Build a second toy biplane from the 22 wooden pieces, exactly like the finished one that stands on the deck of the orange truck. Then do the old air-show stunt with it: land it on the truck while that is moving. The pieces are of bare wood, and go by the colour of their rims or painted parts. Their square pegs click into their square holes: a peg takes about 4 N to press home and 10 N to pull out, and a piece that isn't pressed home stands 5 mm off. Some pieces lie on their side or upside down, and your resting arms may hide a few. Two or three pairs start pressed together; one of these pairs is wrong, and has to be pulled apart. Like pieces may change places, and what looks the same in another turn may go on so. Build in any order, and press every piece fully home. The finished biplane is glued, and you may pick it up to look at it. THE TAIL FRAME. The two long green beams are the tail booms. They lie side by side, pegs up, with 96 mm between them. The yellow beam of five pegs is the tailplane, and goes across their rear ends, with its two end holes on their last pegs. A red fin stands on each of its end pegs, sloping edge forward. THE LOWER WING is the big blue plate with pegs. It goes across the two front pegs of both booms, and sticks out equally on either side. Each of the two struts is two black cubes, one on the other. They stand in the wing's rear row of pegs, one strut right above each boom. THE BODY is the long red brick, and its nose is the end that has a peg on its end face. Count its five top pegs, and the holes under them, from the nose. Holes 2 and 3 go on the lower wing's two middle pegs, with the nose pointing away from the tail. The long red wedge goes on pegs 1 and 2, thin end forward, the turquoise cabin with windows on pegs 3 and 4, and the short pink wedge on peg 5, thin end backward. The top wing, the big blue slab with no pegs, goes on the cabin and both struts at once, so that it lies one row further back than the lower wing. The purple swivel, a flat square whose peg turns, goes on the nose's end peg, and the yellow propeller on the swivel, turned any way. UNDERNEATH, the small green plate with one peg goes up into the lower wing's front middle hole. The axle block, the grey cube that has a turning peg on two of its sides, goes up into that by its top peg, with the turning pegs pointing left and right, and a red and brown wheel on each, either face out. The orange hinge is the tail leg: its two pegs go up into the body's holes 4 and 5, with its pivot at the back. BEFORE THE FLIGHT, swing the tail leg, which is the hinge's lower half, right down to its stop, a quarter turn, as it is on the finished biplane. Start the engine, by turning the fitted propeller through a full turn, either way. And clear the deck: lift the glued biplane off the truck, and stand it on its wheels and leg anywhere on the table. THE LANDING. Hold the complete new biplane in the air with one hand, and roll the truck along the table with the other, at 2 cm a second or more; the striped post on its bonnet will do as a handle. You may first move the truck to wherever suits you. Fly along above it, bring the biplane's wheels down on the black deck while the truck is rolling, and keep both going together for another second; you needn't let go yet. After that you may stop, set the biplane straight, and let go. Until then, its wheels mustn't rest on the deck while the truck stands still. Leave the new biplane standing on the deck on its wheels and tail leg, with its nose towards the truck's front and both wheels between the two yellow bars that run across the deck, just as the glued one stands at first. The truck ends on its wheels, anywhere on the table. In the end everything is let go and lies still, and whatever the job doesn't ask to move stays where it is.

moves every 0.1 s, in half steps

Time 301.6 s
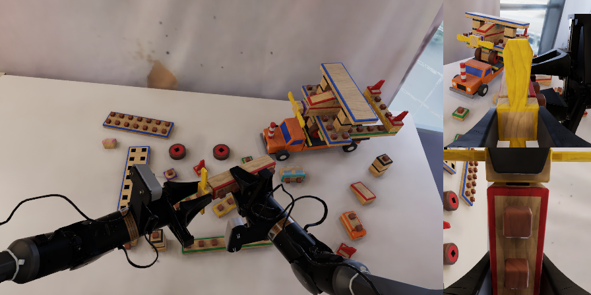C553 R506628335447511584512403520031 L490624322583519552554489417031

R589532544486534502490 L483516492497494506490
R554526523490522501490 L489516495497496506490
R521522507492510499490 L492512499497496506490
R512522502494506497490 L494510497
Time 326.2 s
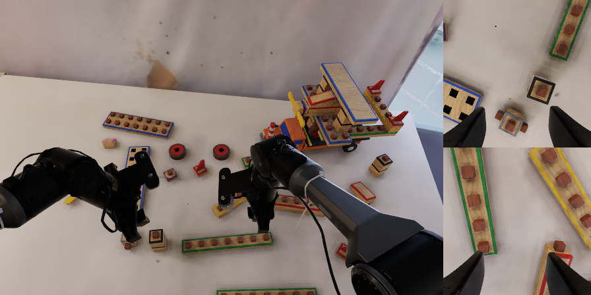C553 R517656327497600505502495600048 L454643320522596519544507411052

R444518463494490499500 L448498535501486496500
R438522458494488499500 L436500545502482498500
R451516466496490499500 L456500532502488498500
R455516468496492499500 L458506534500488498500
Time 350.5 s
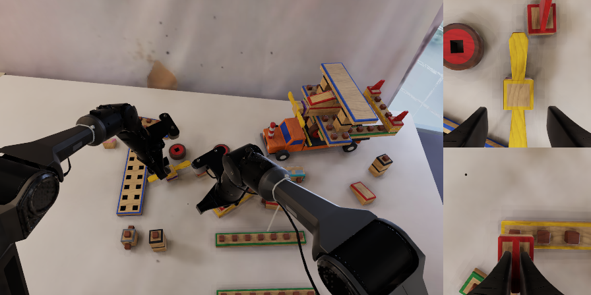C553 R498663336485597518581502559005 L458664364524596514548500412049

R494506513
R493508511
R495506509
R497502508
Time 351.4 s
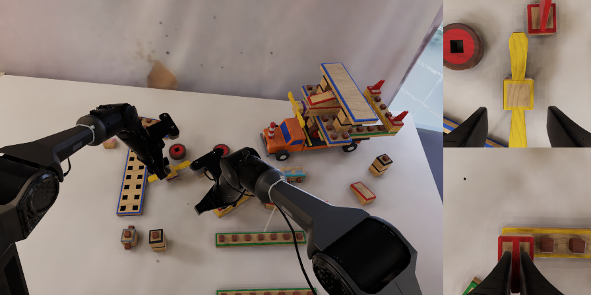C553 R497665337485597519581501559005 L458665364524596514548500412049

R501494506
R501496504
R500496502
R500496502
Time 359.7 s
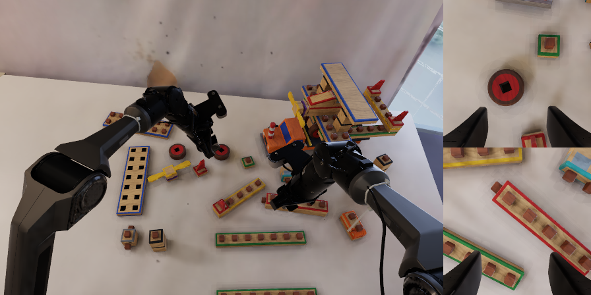C553 R541654333489598519587500549053 L494656377542588522534507406049

R586492494500508500500 L588534482493510491500
R587494498502508500500 L584536480493510493500
R583496503502506502500 L576536480493508493500
R582498509502506502500 L561534488495506493500
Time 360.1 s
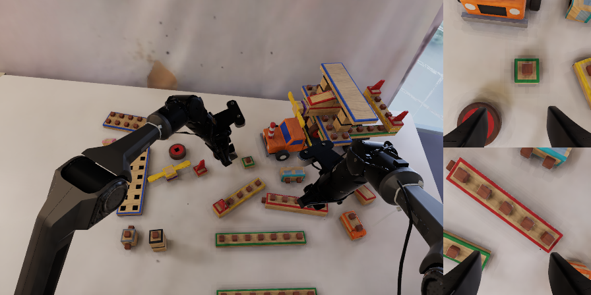C553 R555654334490598519590500544053 L506662375546587517529503404049

R581500515502506502500 L550532493495502495500
R577504520502506502500 L542530500
R578508526502506502500 L531518502
R578510528502506502500 L520508499
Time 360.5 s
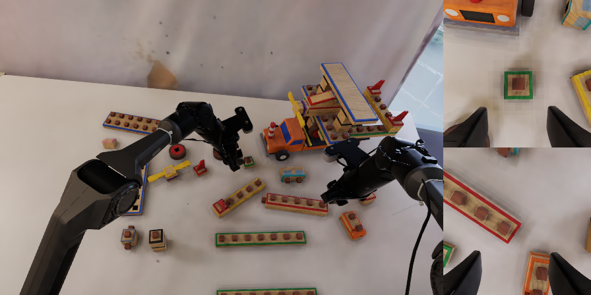C553 R569655337490597521591501541053 L510667374546587515528501404049

R576510528502506502500 L514502498
R576512526502506502500 L512498500
R578514524 L512498500
R577516520502504500500 L512498500
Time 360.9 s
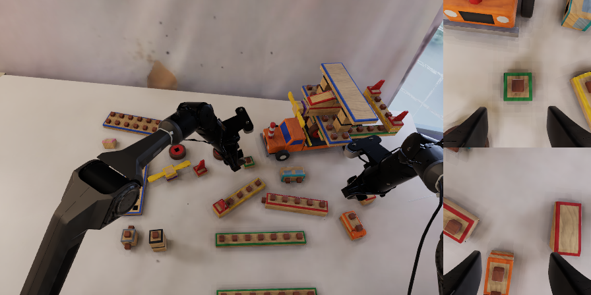C553 R582659341490597521593501537053 L511667374547587515528501404049

R569516517504504499500 L510500499
R558514512 L506500499
R546510512504504499500
R540506513506504499500
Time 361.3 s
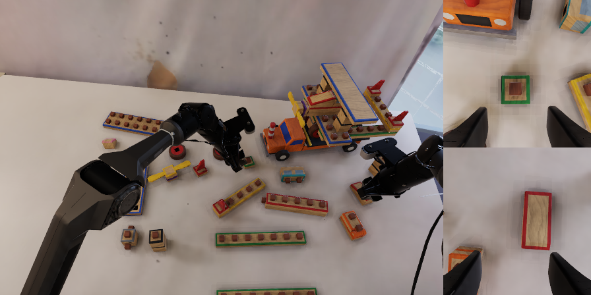C553 R591662342490597521594502535053 L512667374547587515528501404049

R530502512
R520504513
R514506512
R510510513
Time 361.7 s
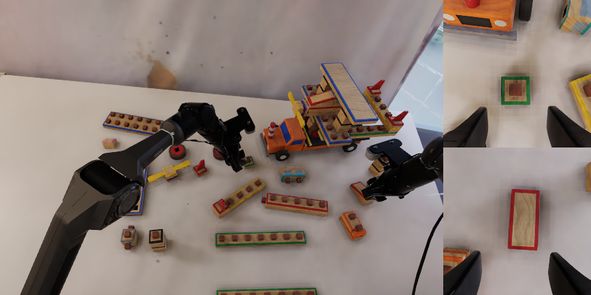C553 R595664343490597522594502534053 L512667374547587515528501404049

R510510511
R512510513
R512508513
R510504511
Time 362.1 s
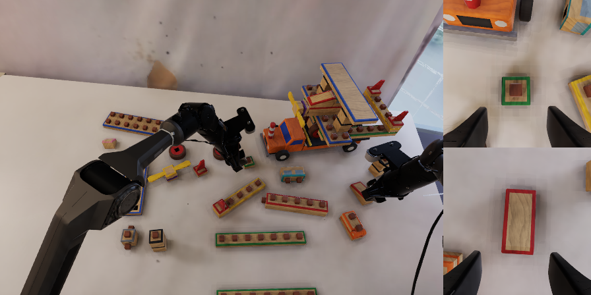C553 R596667344490597522594502534053 L512667374547587515528501404049

R505498509
R503494508
R503492508
R503492508
R503492508
R503494506
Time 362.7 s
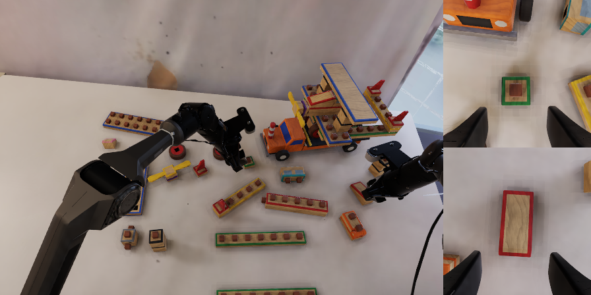C553 R596667344490597523594501534053 L512667374547587515528501404049

R503496504
R502496502
hold
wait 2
R495512505502504500500 L509516505500502498500
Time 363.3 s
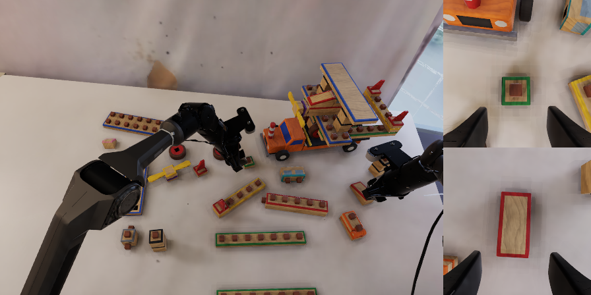C553 R596667345491597524594500534053 L512667374547587515528501404049

R489526510502508500500 L515530508
R489526506502508500500 L513528506
R488534504498506502500 L513530504
R486540502 L514526502
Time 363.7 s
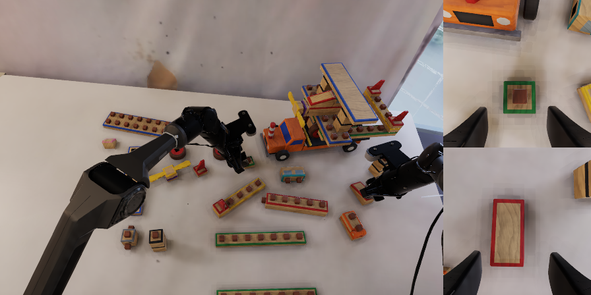C553 R597669346493596527595498531053 L514672376548586515529500404049

R486542502 L516522502
R486538500 L516520500
R488534500 L512518500
R488532500 L512516500
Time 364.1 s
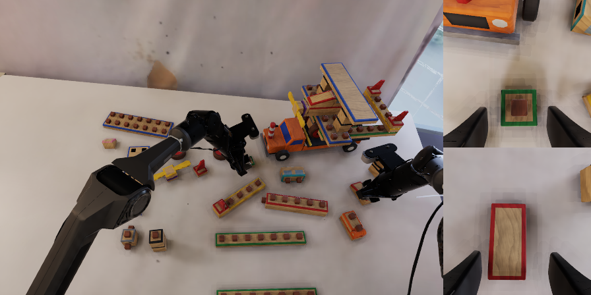C553 R597673348493596527595499530053 L516675376548586514528500404049

R488534498 L510516501
R488532500 L510518501
R488530498 L508516499
R487524496 L506510499
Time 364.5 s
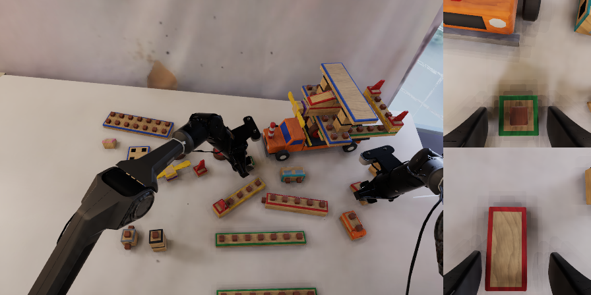C553 R596675348493596527595499530053 L517678376549586514528500404049

R489520495 L502504500
R489516493
R489516493
R489516493
R489516493
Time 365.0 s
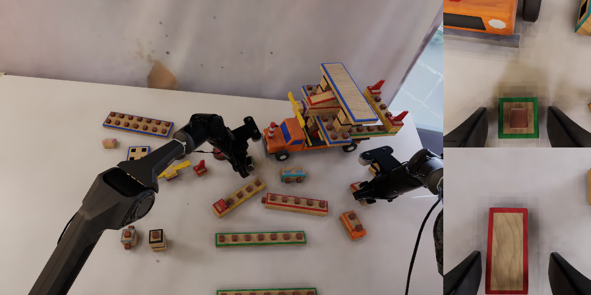C553 R596676348493596527595499530053 L518678376549586514528500404049

R491512493
R493508495
R498504498
hold
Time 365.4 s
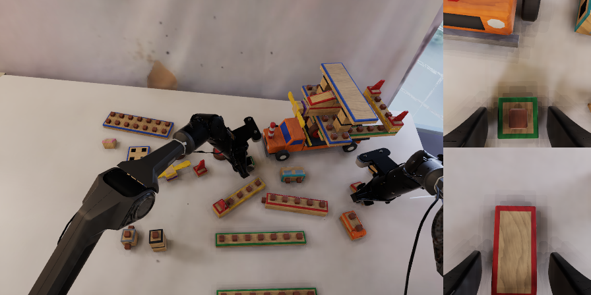C553 R595677348492596525595500531053 L517678376548586514528500404049

hold
hold
hold
R500498500500500500460 L500500500500500500460
R500498500500500500460 L500500500500500500460
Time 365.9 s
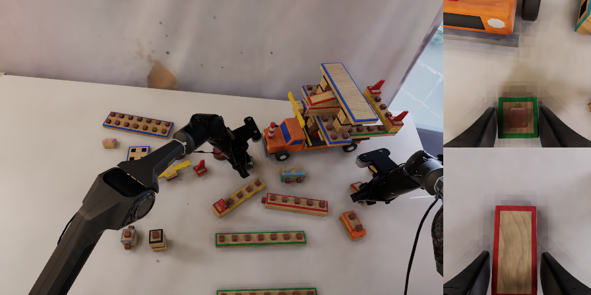C553 R595678347492596525595500531039 L517678376548586514528501404035

R500498500500500500461 L500500500500500500465
R500498500500500500470 L500500500500500500470
R500478498500500500470 L500478498500500500470
R498458498500500500470 L498456498500500500470
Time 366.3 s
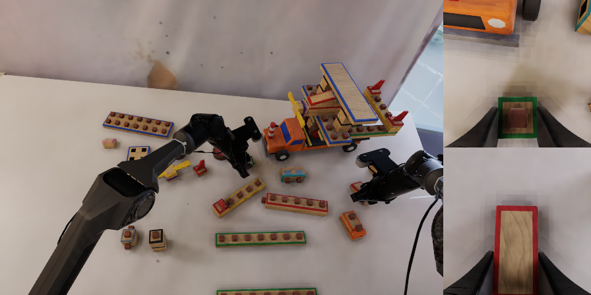C553 R595677347492596525595500530031 L517678376548587514528500404030

R479430495502490498490 L482432488497488505490
R465410493503482495490 L467412480495478507490
R442396488509470493490 L447404467493466509490
R427394480509462493490 L432410457493460511490
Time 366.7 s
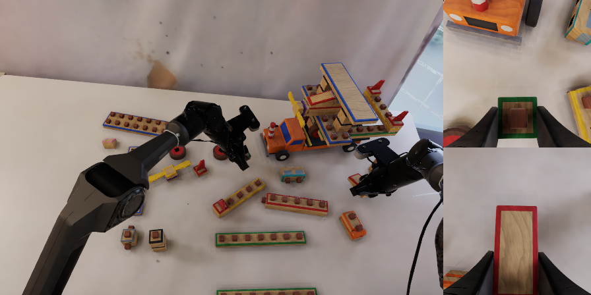C553 R590666347490596526593500536031 L513666374544588517537500407030

R424410472509458493490 L427430453493460511490
R429426467507460493490 L432442457497462508490
R437440466507464493490 L436452458499466506490
R441450468505466493490 L437460456499468504490
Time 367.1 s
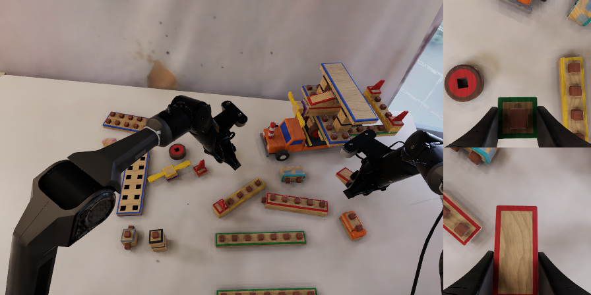C553 R578653343488595529584494554031 L502655366533592522556500417030

R442456472505468495490 L435464454501470504490
R442460472503468495490 L435466452501470504490
R444468475501466496490 L433472451503470504490
R445474479501466496490 L430476449503470504490
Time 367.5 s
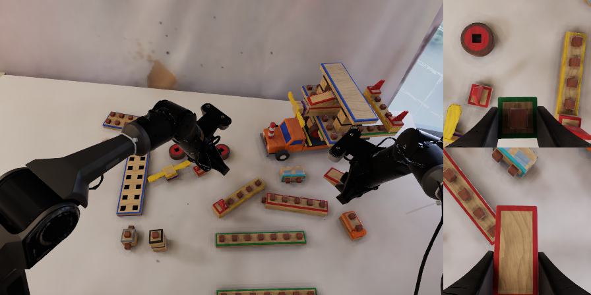C553 R568647339484595529572491569031 L490649356525593527571502429030

R445480483502466498490 L430480449505472503490
R448488489500466498490 L430486449505472503490
R449494493498466498490 L430492449504470501490
R449498497496466499490 L428496449504470501490
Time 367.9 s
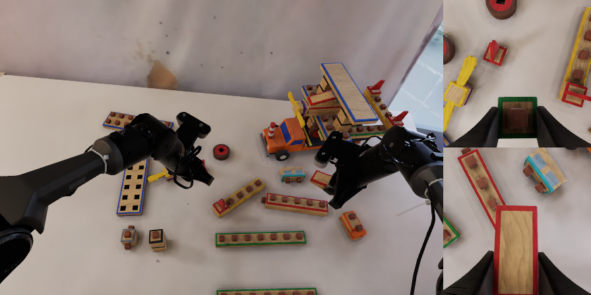C553 R559646338481595525558491581031 L478646347518593532581505442030

R450506505496466499490 L428502449506470499490
R451518511494466499490 L428506449508470499490
R451524513492468499490 L428508449508470499490
R467516509494478499490 L453506468506480499490
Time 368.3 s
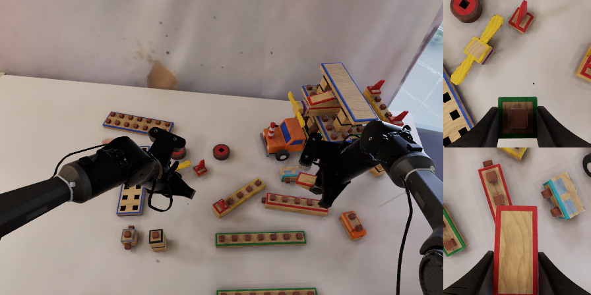C553 R553649339478596519545492589031 L468647339512592537589507455030

R467518509494476501490 L454510470506480499490
R461524509494474501490 L447518465508476497490
R455532512492470501490 L437522456508472497490
R451538511492468499490 L435530454507468495490
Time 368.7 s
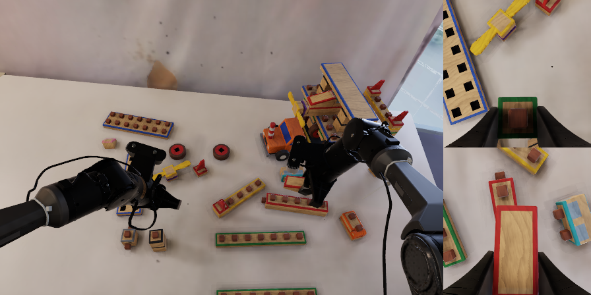C553 R546654341476596512531496595031 L457649332506591542595508470030

R453540508492468499490 L435534454509468493490
R460536505492474501490 L444532461509472493490
R472538504494482501490 L448536463509474491490
R484538502498488500490 L453536464509476491490
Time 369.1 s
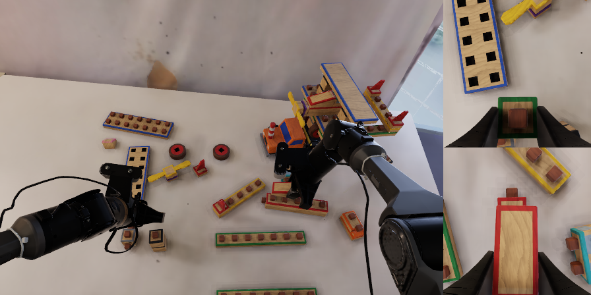C553 R540661342475597504519501598031 L448655325501589546599506487030

R490534503500492500490 L457536466509478491490
R494522503502494500490 L466534470507482493490
R496512503 L475530477505488493490
R498504500 L481528480503492494490
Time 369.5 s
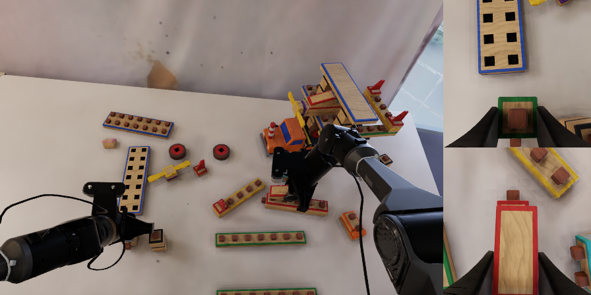C553 R539665342475597504517501599031 L442660321499587550600502498030

L486524484503494495490
L490518489
L495516493
L497518494
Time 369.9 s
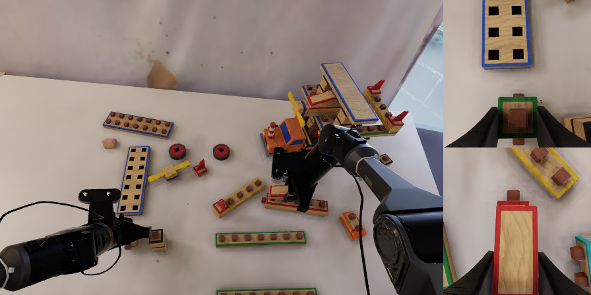C553 R539665342475597504516501599031 L441662320500586552600500501030

L497522494498502500490
L497526492
L497528492
L495522493
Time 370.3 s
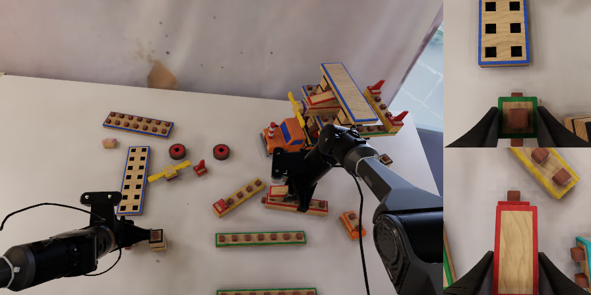C553 R539665342475597504516501599031 L441664320501585552600499501030

L495516495
L495512495
L495510493
L493510493
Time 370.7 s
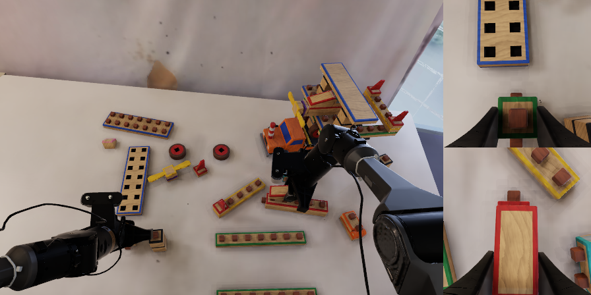C553 R539665342475597504516501599031 L441665320501585552600499501030

L493510493
L495508495
L497506496
L498502498
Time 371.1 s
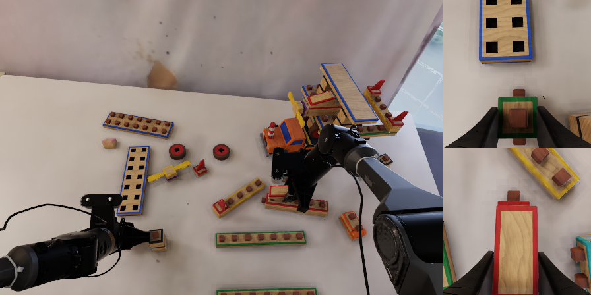C553 R539665342475597504516501599031 L440666319500586551600500500030

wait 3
R495504497 L502502498
R491506495498498502490 L505504495
R493508495 L505506495
R496508499 L504506497
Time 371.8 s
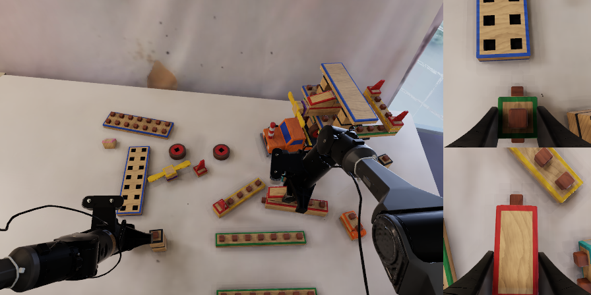C553 R538665342474596503515501599031 L441667318500586551600500500030

R500508498 L500506500
R500508500 L500506500
R500506500 L502506500
R500506500 L500506500
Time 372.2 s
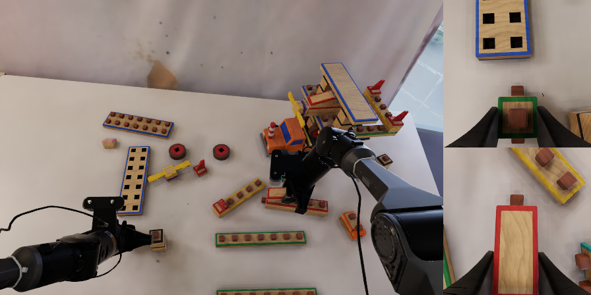C553 R538666342474596503515501599031 L441667318500586551600500500030

R500506498 L500506500
R500508498 L500506500
R500506500 L500506500
hold
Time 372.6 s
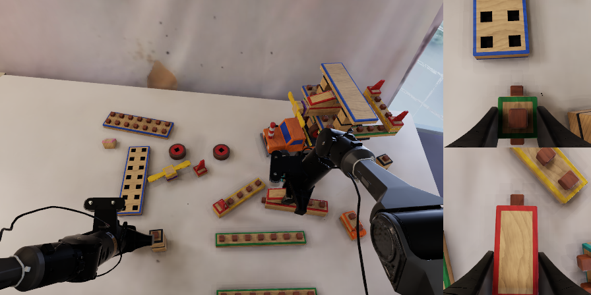C553 R538667342474596503515502599031 L441668318501586551600500499030

hold
hold
hold
R500504500 L498504500
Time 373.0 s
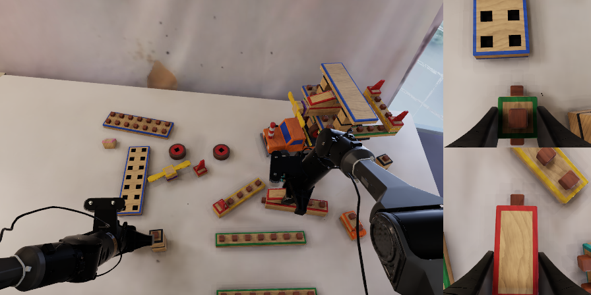C553 R538668342474596503515502599031 L441669318501586551600500499030

R500508500 L498508500
R503528492496500499490 L498512498498500500490
R506546483490500497490 L495516497
R508562471479500495490 L489524491489498506490
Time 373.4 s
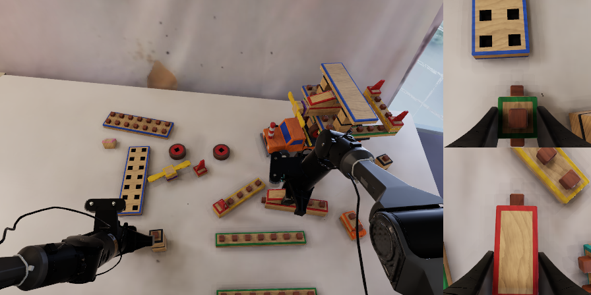C553 R538669342474596503515502599031 L441670318501586551600500499030

R513580460468498490490 L482530484483498510490
R514580458473500496490 L484524484489500512490
R516578455478500501490 L488522484499498510490
R514576454486498498490 L486520484502496502490
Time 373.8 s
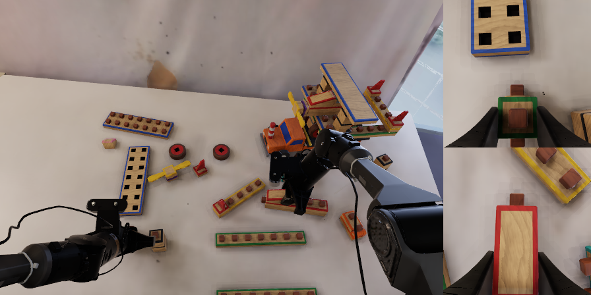C553 R538670342473596501515503599031 L441670318500587550600501499030

R512576452491496493490 L486518484503498495490
R510574452484498488490 L486518486493498495490
R512572456475498483490 L486518486485498496490
R512572456472498488490 L486518486486498504490
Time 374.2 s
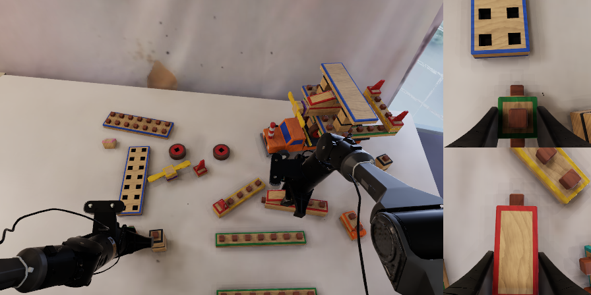C553 R538670342473596504516500599031 L441670318503586552600498498030

R514572456473498494490 L486518486491498509490
R512556466479498497490 L491512491495496507490
R509542475485498496490 L495506495496496503490
R507534481488500498490 L495502497
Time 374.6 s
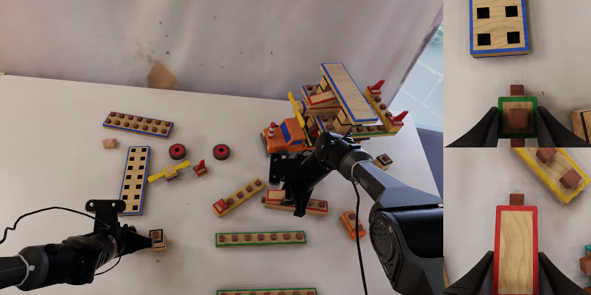C553 R538670342474596504516501599031 L441670318502586551600500497030

R506528485490500497490 L498500498498496500490
R506524487492500497490 L498502500
R507522489492500497490 L498502500
R505518491494500499490 L498500500500498500490
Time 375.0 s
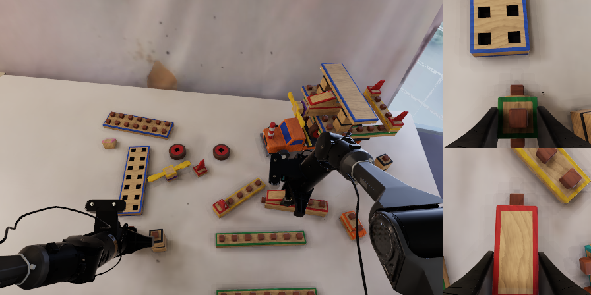C553 R538670342474596504516501599031 L441670318501586550600500498030

R505512493
R505508495496500499490
R504502497498500498490 L498500500
R504498499
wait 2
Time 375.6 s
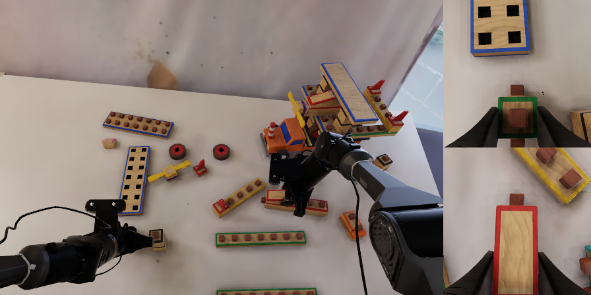C553 R538670342473596503516501599031 L441670318501586550600499499030

R504500499
hold
R504500499
hold
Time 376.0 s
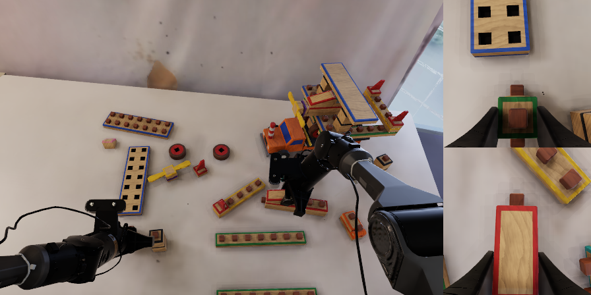C553 R538670342473596503515501599031 L441670318501586550600499499031

hold
hold
hold
R502500500502500500519 L500500500500500500519
R500500500502500500519 L500500500500500500519
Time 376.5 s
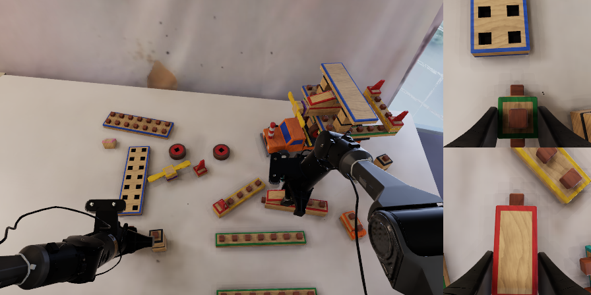C553 R538670342474596502516502599040 L441671318501586550600499499039

R504484499500500500516 L500488498502498500517
R508470499 L499472496
R514448496 L504450487506500497500
R516428500 L512434482505502495500
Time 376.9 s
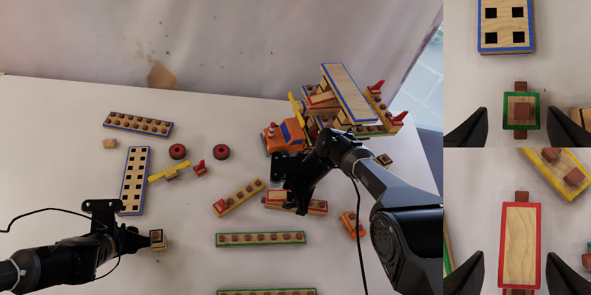C553 R538668341474597500515504599048 L440668317500586551600500500049

R514442502 L529424492510504486500
R508462503 L543420502511506480500
R505482503 L550418511515506476500
R503488504 L567434501510514470500
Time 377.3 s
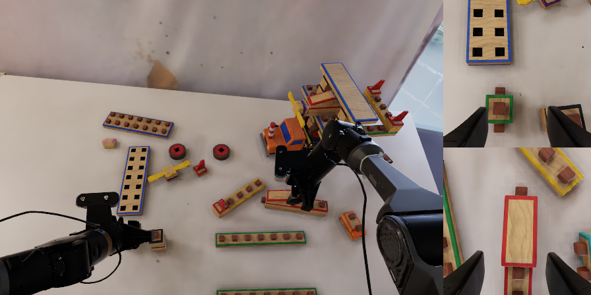C553 R540662341474597501515503599048 L446656316509583555600490499049

R503488506 L579450487504522467500
R503488506 L572466482502522471500
R503490504 L581466475500526470500
R500492502 L587462470501528466500
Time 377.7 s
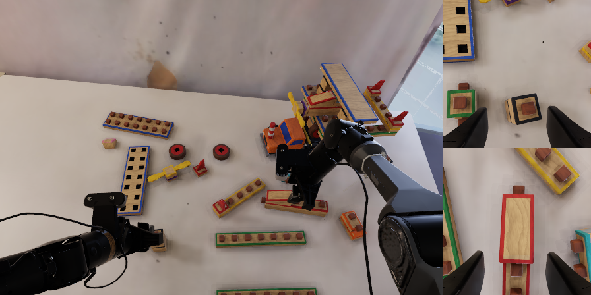C553 R541661341474597502515502599048 L456652313524582552597478490049

R498496502 L577464475502526469500
L579458473504526467500
L583452470503526465500
L573452474506522467500
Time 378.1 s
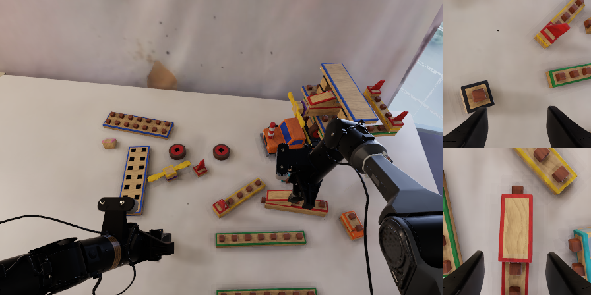C553 R541660341474597502515502599048 L465650308539579546592466480049

L575444474507522465500
L577438471509522460500
L565442477510520466500
L566434479511518462500
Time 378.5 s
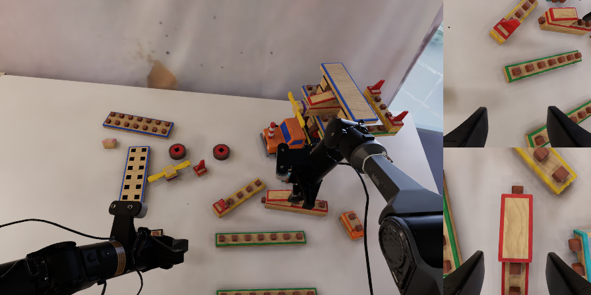C553 R541660342474597502515502599048 L475644303556571542583452471049

L565426477513516460500
L556430482513514464500
L553420487515510460500
L551410489518508455500
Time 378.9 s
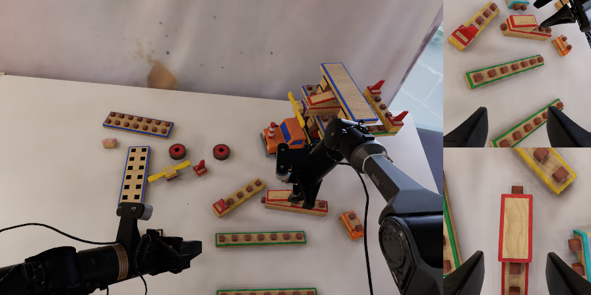C553 R541660342474597502515502599048 L483637300569560540572441464049

L541422492515506464500
L530418500519498461500
L523412505523492461500
L507412519525480462500
